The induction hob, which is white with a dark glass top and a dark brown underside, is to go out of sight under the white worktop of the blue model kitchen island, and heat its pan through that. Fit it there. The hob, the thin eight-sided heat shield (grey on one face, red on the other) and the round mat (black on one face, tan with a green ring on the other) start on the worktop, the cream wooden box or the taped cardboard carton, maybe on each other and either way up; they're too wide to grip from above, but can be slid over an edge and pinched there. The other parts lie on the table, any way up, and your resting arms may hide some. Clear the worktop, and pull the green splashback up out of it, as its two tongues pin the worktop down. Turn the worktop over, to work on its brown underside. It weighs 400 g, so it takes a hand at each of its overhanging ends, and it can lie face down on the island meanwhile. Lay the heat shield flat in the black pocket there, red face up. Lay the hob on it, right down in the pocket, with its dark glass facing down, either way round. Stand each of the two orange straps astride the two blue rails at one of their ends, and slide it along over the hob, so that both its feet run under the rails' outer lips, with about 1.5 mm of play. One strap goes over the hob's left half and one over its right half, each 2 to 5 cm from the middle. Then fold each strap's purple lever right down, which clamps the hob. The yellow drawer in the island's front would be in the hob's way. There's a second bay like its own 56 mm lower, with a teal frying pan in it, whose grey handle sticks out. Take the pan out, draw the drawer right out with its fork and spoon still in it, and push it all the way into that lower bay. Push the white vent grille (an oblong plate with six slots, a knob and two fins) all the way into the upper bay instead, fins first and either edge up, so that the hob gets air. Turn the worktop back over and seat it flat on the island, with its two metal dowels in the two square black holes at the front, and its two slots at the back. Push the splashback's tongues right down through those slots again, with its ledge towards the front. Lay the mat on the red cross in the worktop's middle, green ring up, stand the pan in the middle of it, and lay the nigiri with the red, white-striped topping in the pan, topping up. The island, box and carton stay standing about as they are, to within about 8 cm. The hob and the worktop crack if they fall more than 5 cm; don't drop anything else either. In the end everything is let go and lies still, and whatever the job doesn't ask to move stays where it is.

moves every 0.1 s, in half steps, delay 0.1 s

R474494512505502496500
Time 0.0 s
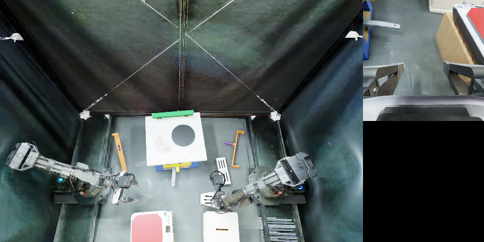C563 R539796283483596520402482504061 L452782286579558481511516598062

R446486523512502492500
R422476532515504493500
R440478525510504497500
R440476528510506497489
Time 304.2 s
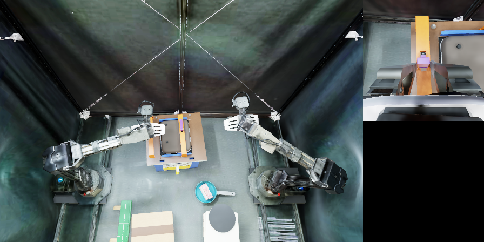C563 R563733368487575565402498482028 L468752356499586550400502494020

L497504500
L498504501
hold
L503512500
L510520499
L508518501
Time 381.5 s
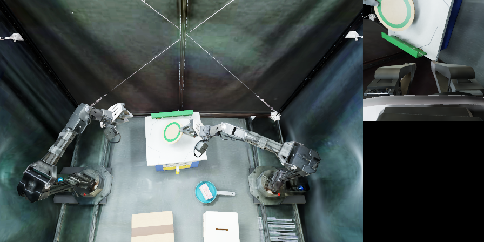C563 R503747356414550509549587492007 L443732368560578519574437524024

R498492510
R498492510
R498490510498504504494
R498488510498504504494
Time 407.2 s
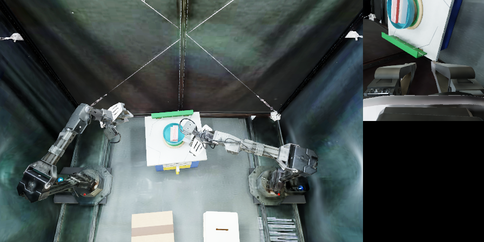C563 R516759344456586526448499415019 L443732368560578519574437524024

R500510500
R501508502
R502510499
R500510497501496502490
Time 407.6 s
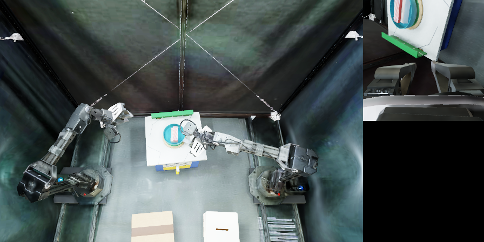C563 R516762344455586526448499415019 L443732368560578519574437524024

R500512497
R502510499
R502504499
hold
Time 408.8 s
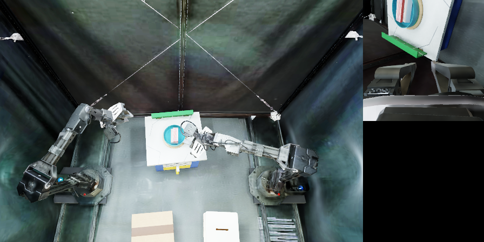C563 R517764344455585526449499414022 L443732368560578519574437524024

R510480494500500500516
R521462490500500500509
R539438487499502498505
R552424487496504495500
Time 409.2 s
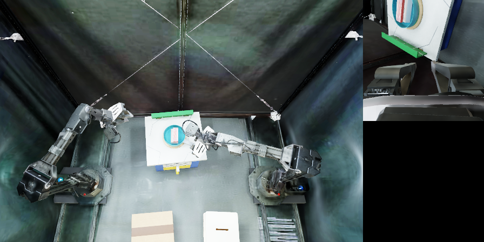C563 R519760343455585526449499414039 L443732368560578519574437524024

R559430507493510492500
R562444526491514489500
R565458539490516485500
R542472527492512491500
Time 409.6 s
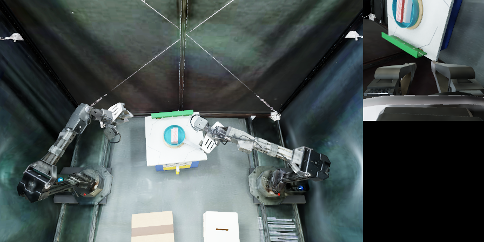C563 R530749345461589525444499417039 L443732368560578519574437524024

R542474527492510491500
R547472531491510489500
R561468540490516488500
R542476530493512492500
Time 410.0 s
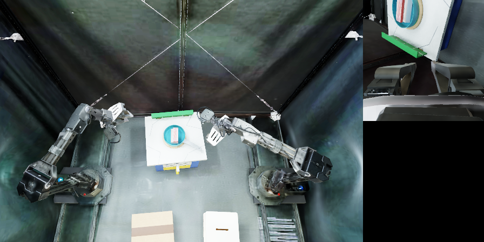C563 R539745350469592523438498422039 L443732368560578519574437524024

R542476527493510492500
R549474529491510489500
R562470539490514488500
R544478530492512491500
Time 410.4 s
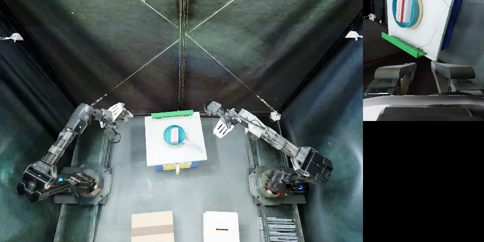C563 R549741356476595521432499426039 L443732368560578519574437524024

R536484527493510492500
R531486521493508492500
R534488524492508491500
R528490523493508492500
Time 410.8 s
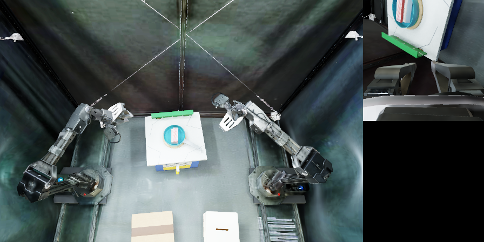C563 R556737360481596519428500431039 L443732368560578519574437524024

R521494519495506494500
R510498512496504495500
R508500512496502495500
R508500512496502495500
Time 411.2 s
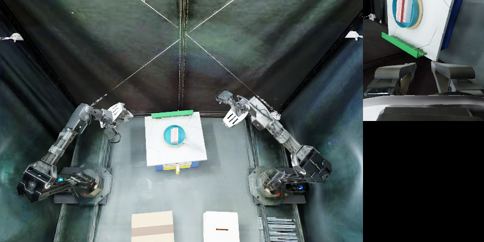C563 R561735362484597518425500434039 L443732368560578519574437524024

R509500513496502495500
R508500512496502495500
R506500510
R506500510495502497500
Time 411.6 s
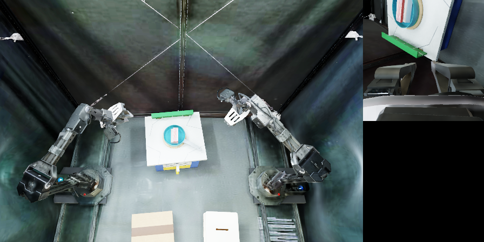C563 R563734363486598517425501434039 L443732368560578519574437524024

R505500512
R502500509
R497504505
R495504504
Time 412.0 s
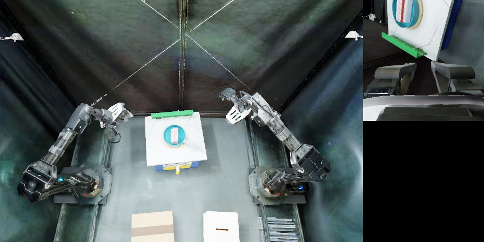C563 R564734364487598516424500435039 L443732368560578519574437524024

R493504504
R493504504
R493504504
R494504505
R494504505
R497502503
R497502503
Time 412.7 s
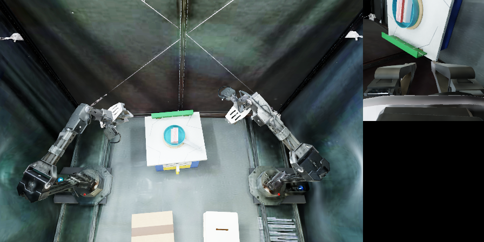C563 R564734365487598515424500435039 L443732368560578519574437524024

R496502501
R497504503
R497504503
R496504501
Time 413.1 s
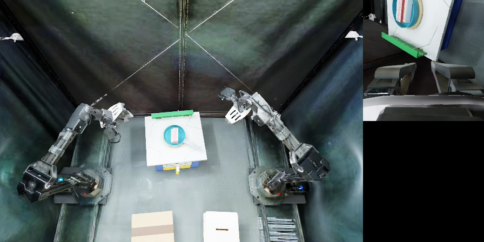C563 R564734365487598515424500435039 L443732368560578519574437524024

R496504501
R497504503
R496504501
R497504503
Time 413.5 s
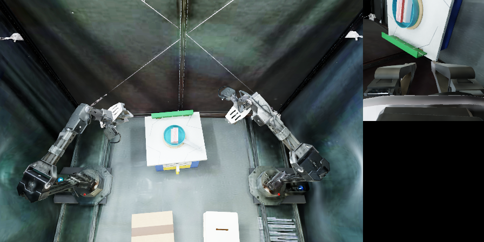C563 R564734365487598515424500435039 L443732368560578519574437524024

R497504503
R496504501
R496504501
R497504503
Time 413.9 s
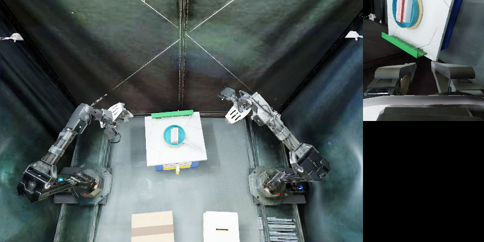C563 R564734365487598515424500435039 L443732368560578519574437524024

R497504503
R496504501
R496504501
R497504503
R497504503
R496504501
R496504501
R497504503
R497504503
R497504503
R496504501
R496504501
done
